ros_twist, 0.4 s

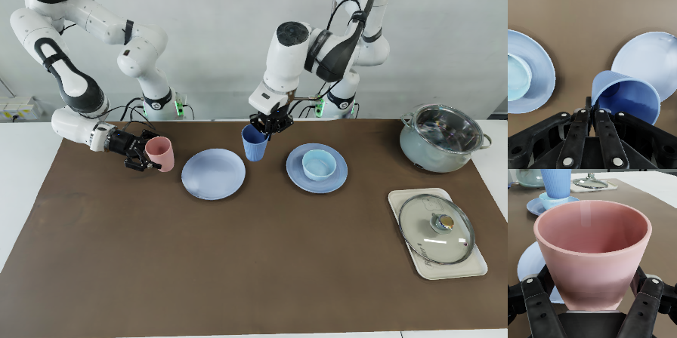R 443 -289 136, 24 94 -26, 97 -24 1, 72. L 428 40 217, -4 -10 -99, 6 -99 10, 5. Camera 1043 -36 899, -58 4 -81, 3 100 2

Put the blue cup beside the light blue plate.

right_twist: {linear: {x: 0.002, y: -0.029, z: -0.081}, angular: {x: 0.00, y: 0.00, z: -0.01}}
right_gripper: {position: 0.033}
left_twist: {linear: {x: -0.002, y: 0.058, z: -0.102}, angular: {x: 0.01, y: 0.00, z: 0.00}}
left_gripper: {position: 0.000}
